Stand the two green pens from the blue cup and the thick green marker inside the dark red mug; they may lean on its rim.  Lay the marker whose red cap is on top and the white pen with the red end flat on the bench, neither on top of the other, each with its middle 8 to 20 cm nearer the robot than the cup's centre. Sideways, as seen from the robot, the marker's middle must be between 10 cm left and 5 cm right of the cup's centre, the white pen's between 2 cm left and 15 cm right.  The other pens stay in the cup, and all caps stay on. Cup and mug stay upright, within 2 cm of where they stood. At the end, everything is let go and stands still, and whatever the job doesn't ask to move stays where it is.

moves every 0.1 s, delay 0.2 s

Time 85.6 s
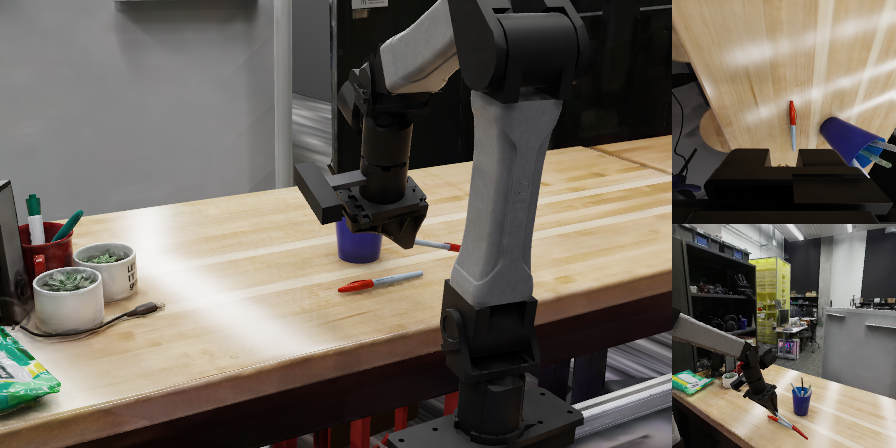C520 R529610519504596529455476586006

R526516504497497476494
R519513503498497483494
R513511502498497488494
R510512501497498491494
R508512500496498492494
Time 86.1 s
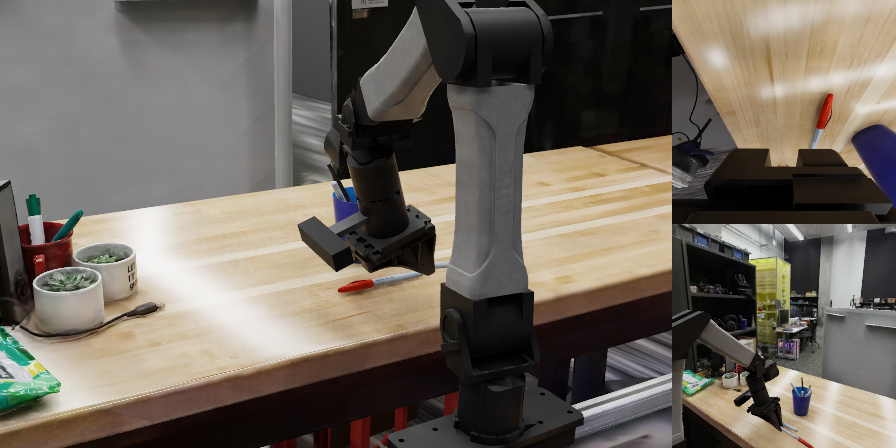C520 R534617520523594523449492586006

R507510500497498493494
R506507501498498494494
R505505503499498495494
R505505503499498495494
R504503504499498495494
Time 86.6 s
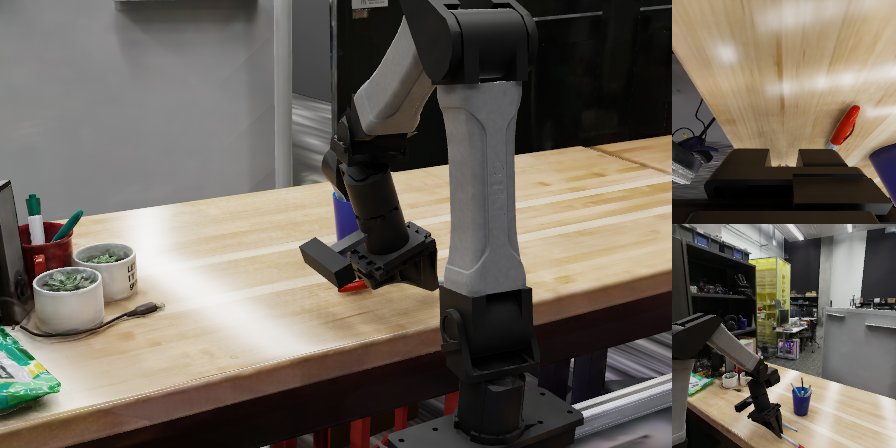C520 R536622518528595518449499586006

R504500504500498496494
R503498504501498497494
R503498503501498497494
R503498503501498497494
R503498503501498497494
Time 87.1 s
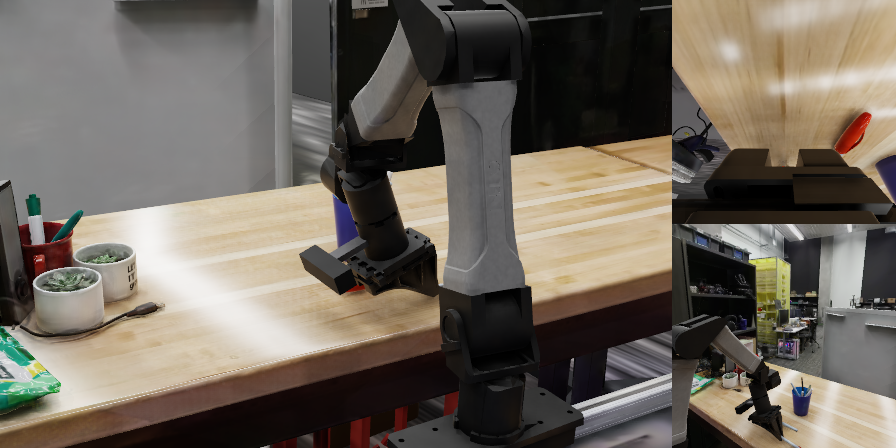C520 R536623519529594517448500586006

R503498502501498497494
R502499501
R502499500
hold
R501501498
R501501498
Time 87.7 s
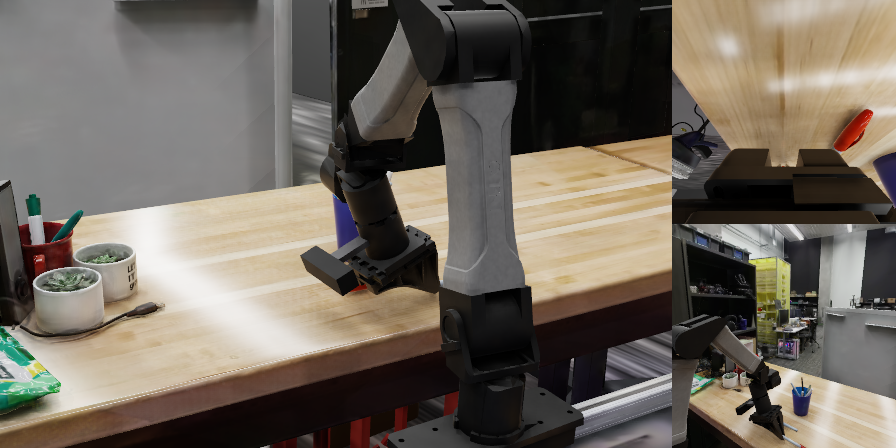C520 R537623520531593519447501585006

R501501498
R501501498
R501501498
R501501498
R501501498
R500501498499500500518
R501501498499500500518
R501501498499500500517
R500501498
hold
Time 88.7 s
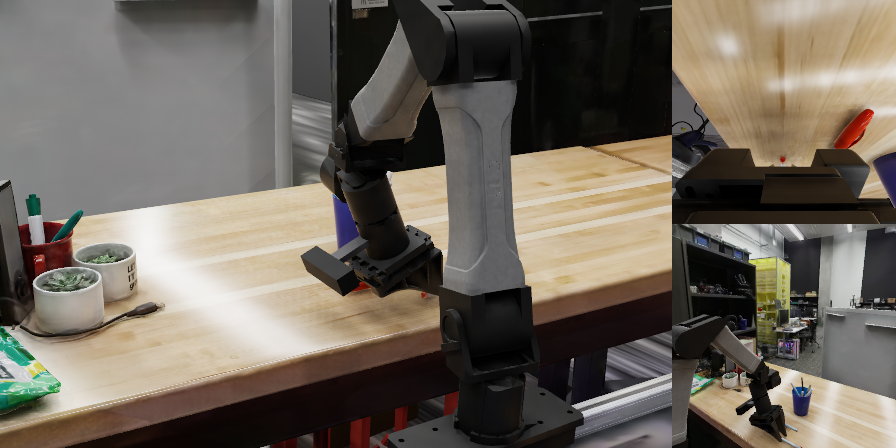C520 R537623520531593519447501585024

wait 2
R500481499501500501500
R500462499503500502500
R500446500511500505508
R498433504519500509508
R497437505524500511512
R499450501523500510507
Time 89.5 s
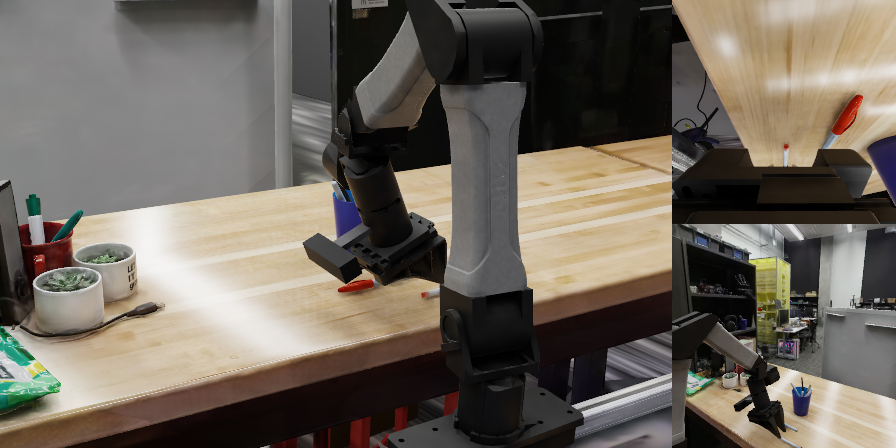C520 R537612520528592527447491584033

R500474499514500506500
R499489501507500504500
R498494505504500503500
R498496504504500502500
R498496503503500502500
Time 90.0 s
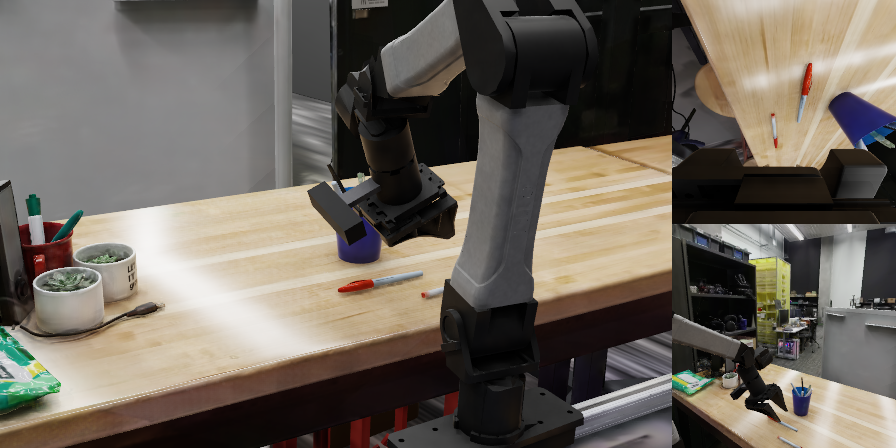C520 R537600520521588542448474581041

R498496503503500502500
R499496502503500502500
R499496502
R499497501
R499498501
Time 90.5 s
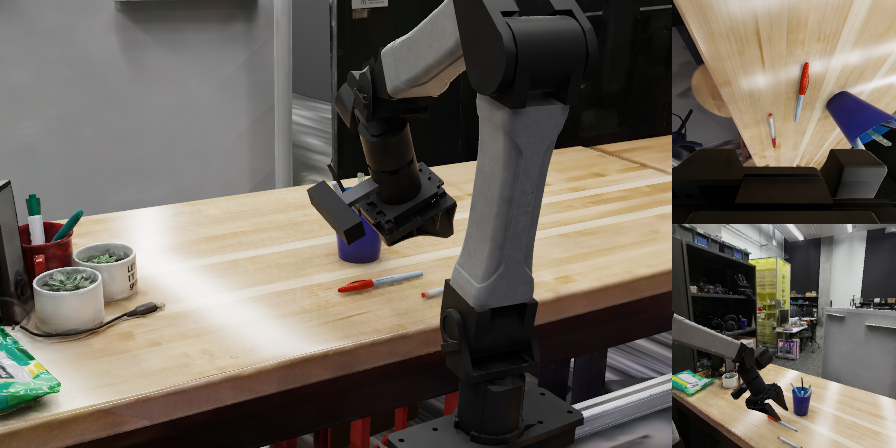C520 R536600520520587544448471581041

hold
hold
hold
hold
hold
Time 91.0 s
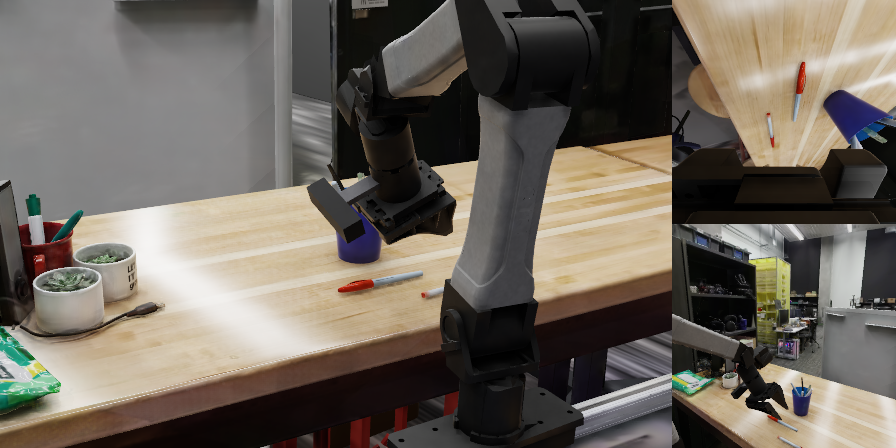C520 R536600521520587545448470580041

hold
hold
hold
hold
hold
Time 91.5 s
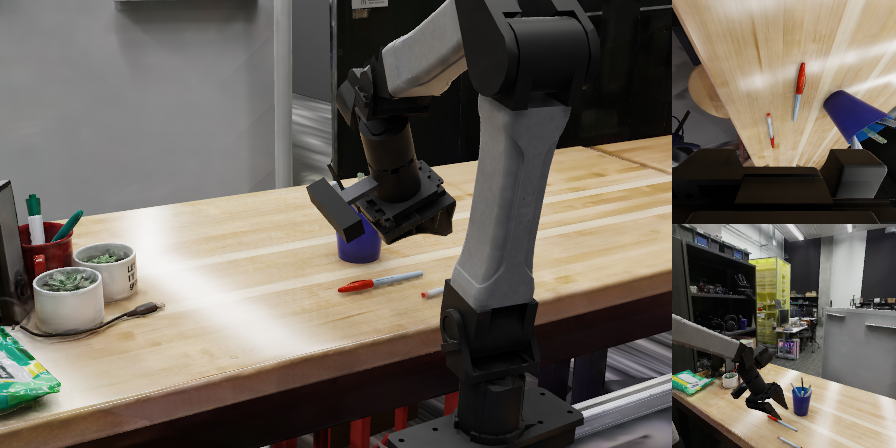C520 R536600521519587545448470580041

hold
hold
hold
hold
hold
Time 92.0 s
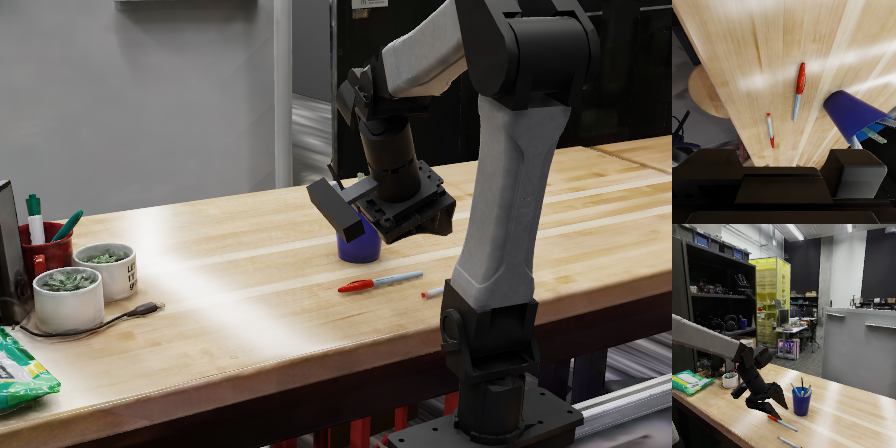C520 R536600521519587545448470580041

done
